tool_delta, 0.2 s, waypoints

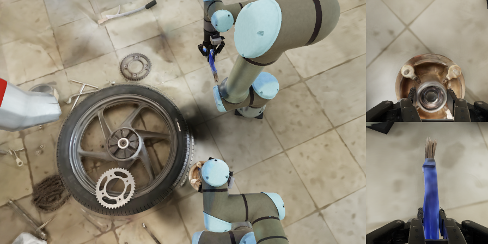R 144 949 627, 7 94 -34, -98 0 -21, 24. L 93 912 34, 0 100 0, -35 0 -94, 49. Camera 994, 0 96 29, 100 0 0

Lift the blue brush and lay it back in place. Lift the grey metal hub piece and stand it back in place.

R521501445500500499476 L497499464500500500459
